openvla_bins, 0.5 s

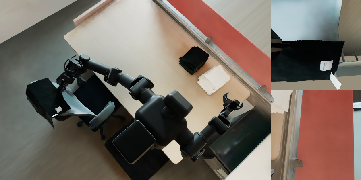R 748 51 1650, 62 -62 48, 77 61 -20, 107. L -530 2 1569, -54 84 11, -30 -7 -95, 9. Camera 1805, 0 -32 -95

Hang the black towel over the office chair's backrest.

128 128 128 128 128 128 255 119 142 145 131 131 129 0
